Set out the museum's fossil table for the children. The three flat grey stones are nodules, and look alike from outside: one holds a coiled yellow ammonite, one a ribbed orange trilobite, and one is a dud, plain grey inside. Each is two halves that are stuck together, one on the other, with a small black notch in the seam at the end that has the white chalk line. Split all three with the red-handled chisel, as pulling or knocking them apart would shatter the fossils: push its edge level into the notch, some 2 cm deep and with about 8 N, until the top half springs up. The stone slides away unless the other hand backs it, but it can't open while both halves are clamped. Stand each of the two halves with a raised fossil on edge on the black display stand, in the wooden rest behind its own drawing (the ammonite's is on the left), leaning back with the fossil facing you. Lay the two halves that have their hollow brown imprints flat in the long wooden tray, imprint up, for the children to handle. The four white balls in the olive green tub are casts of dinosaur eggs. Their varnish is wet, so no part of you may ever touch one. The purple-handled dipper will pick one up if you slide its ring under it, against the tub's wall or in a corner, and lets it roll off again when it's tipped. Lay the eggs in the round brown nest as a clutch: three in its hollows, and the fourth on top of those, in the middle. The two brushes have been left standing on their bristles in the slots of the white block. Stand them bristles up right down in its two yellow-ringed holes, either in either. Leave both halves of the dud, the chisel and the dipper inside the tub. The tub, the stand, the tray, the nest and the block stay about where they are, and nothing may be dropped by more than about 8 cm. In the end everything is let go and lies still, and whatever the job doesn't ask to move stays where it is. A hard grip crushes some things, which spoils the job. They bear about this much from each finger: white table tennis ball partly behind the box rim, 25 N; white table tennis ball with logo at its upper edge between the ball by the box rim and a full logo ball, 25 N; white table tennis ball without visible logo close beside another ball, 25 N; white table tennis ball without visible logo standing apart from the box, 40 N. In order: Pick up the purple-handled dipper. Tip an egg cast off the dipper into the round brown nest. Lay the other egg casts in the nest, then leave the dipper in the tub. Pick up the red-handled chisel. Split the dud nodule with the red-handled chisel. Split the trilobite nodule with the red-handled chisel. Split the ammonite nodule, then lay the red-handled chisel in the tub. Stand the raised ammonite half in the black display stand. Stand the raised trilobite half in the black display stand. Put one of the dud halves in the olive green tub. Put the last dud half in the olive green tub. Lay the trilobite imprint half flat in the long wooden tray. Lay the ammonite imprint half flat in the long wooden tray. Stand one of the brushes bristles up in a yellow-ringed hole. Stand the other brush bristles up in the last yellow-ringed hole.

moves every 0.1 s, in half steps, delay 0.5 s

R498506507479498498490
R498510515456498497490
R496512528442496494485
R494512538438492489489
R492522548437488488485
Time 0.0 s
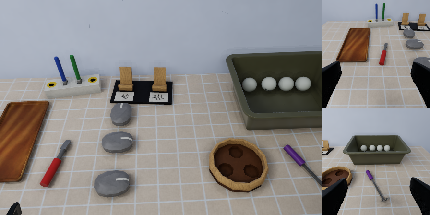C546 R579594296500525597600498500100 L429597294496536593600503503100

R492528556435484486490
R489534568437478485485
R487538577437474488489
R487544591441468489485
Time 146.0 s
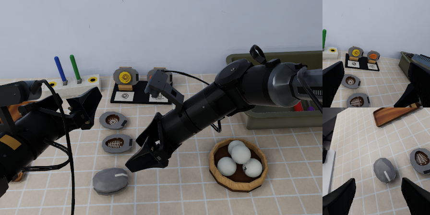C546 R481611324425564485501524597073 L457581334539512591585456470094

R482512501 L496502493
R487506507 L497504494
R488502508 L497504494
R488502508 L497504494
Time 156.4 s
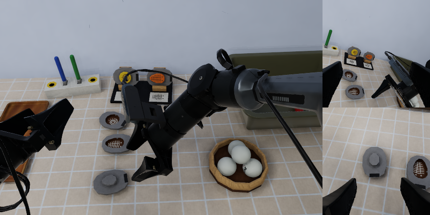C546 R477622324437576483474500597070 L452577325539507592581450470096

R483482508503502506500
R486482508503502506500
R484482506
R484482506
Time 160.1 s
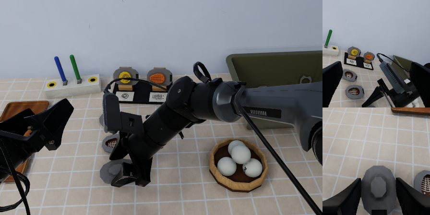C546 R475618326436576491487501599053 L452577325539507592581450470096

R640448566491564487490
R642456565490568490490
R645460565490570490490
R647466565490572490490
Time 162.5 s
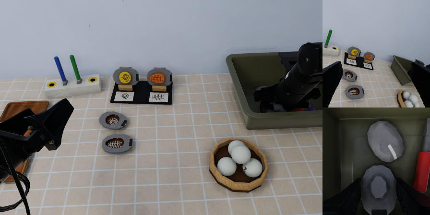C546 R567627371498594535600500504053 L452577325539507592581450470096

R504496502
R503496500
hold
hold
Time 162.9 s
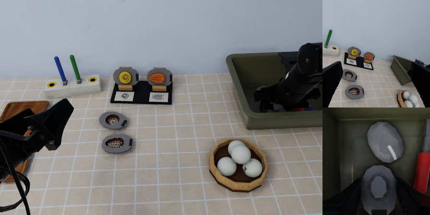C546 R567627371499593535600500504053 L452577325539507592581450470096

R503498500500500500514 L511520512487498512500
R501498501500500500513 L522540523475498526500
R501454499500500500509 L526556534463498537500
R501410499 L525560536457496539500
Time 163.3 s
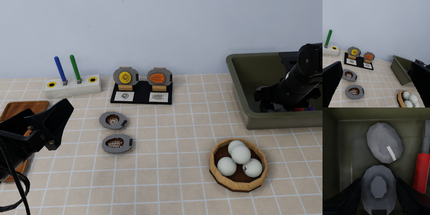C546 R568627371499593536600500504053 L452577325539507592581450470096

R501394499 L525566536452496539500
R500398500 L527570535448496538500
R499432496 L528570534445496537500
R499458493 L529570531442498537500
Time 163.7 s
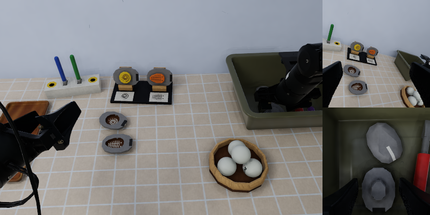C546 R568626371499593536600500504065 L454582328537521591586456475096

R481460447494510497500 L527570529438498536500
R463452404495520491500 L527570527436496534500
R447442372499528490500 L529568522434498531500
R442442360503528486500 L529568522431496528500
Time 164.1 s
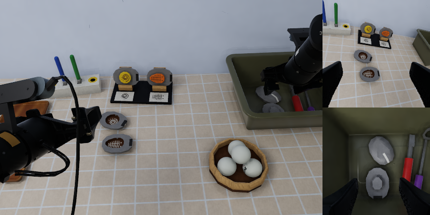C546 R568609372499593538600499503065 L458592334527551582595471487096

R446444359512524489500 L527566521430498524500
R450444361517522489500 L528566518428498520500
R451444365526516495500 L524564514437500515500
R454444368531510498500 L519560509446502509500
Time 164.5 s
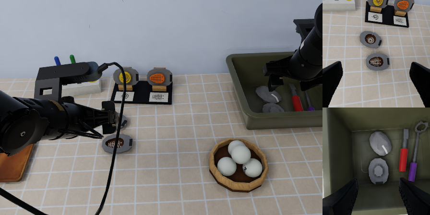C546 R564601360506593537600496495065 L463602340513579559599487496096

R461452387531504504500 L513552502464502506500
R470458405530500505500 L504546499480502502500
R483472434521498505500 L499532499490500501500
R490482454514498503500 L499522501
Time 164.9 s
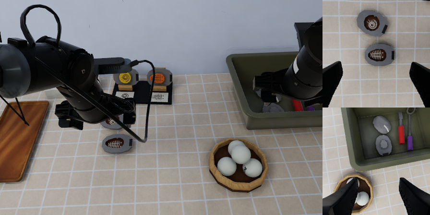C546 R553590338515587546598492484065 L468613346502597526600498501096

R498492477 L500512503
R503500489 L501506504
R506504495 L501504504
R506504495497502494500 L501504504
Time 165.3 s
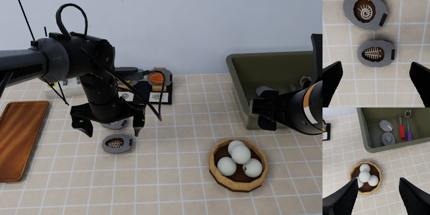C546 R546581321510578562599500484065 L469621346500599511600500501096

R506504495497502494500 L501504504
R507504496497502494500 L501504504
R506504497 L501502504
hold
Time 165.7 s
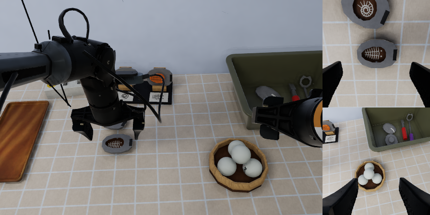C546 R545580318508576565599503485065 L469622346500599510600500501096

hold
hold
hold
L500522503
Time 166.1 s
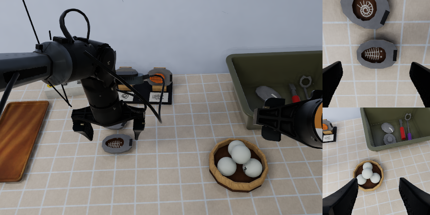C546 R546580318510576564599501484065 L469622346500600510600500501096

L500544506500498500500
L500552506
L497552500
L496538498
L497526497499498501500
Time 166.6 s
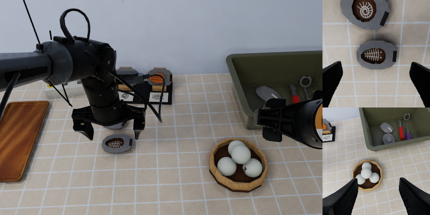C546 R546580318510576564599501484065 L469623346500599510600500501096

L496516496
L496510493
L496508493
L496506493
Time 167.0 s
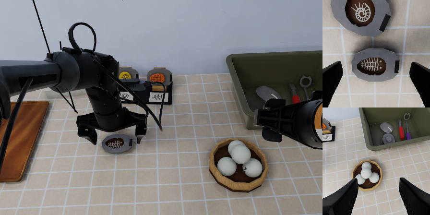C546 R546580318510576564599500484065 L470630348500599511600500501096

L496506493
L496506493
L496504493499498501460
L497504494499498501460
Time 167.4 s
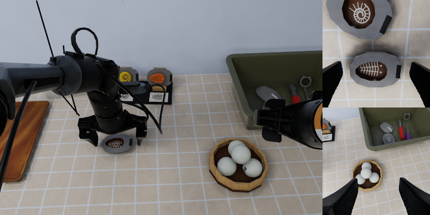C546 R546580318510576564599500484065 L470631348500599511600500501096

L499502499500500500474
L500500500500500500485
L500500500500500500485
L500500500500500500485
L473468498
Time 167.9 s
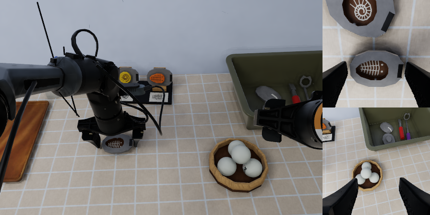C546 R546580318510576564599500484065 L469632348500599510600500502072

L449436495499502501490
L397438500497502503490
L361452506494502503490
L341472508493500501490
L337480506
L340478507499500499490
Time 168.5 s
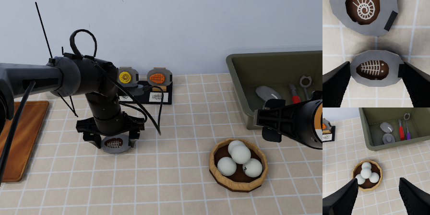C546 R546580318510576564599500484065 L466630348500599510600500503072

L343478509
L345476512504502499490
L345474515507504499490
L386490513507504499490
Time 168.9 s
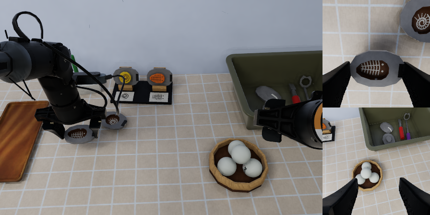C546 R546580318510576564599500484065 L441625350498600507600502504072

L427504510504504499490
L470510509
L495510510
L502500511
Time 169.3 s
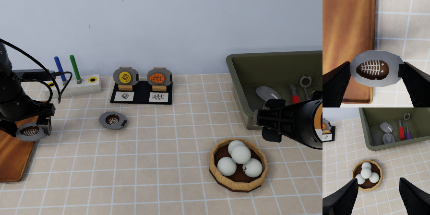C546 R546580318510576564599500484065 L413623351498600509600501505072

L502494511
L502492509
L502492509
L502492509
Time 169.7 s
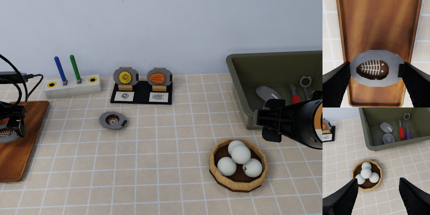C546 R546580318510576564599500484065 L404626351499600508600501504072

L501494507
L501494507
L500494506
L498496504
hold
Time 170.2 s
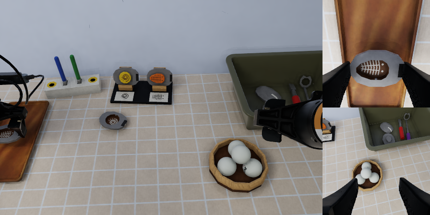C546 R546580318510576564599500484065 L404626351499600509600500503072

hold
hold
hold
L500512500
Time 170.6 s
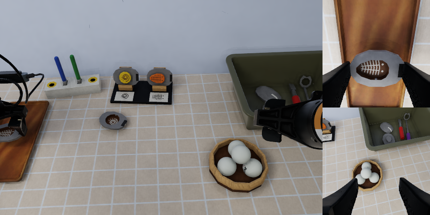C546 R546580318510576564599500484065 L404625352499600510600500503072

L500524500
L500530500
L502534496496498498490
L502528493
L503522492
L502514493
